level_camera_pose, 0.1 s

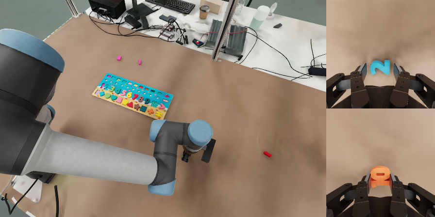R 776 711 61, 0 100 0, -4 0 -100, 33. L 114 733 146, 0 100 1, -43 1 -90, 49. Camera 760, 0 89 45, 100 0 0
R694678265500600500496500400033 L529683286500600501457501410049

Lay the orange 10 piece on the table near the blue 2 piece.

R694678265500600500496500400000 L529683286499600500457500410050
